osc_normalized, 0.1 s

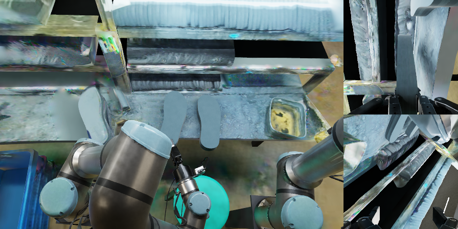R 284 -513 267, 77 64 -2, -43 54 73, 88. L 260 45 65, 91 42 -1, 0 -1 -100, 26. Camera -49 37 962, 45 1 -89, 7 -100 2

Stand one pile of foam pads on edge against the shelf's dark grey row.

[0.000, 0.000, 0.000, 0.000, 0.000, 0.000, -1.00, 0.029, -0.109, 0.090, -0.119, 0.050, -0.056, 1.00]
